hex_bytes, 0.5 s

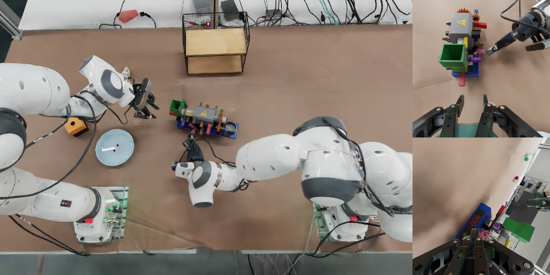R -92 998 354, -20 39 90, -52 -82 24, 0. L -252 925 446, 48 87 -11, -22 0 -98, 38. Camera 1055, -2 94 33, 100 2 0

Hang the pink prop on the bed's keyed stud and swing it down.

7E380A831800800800FFF90564F92F8008008008BC
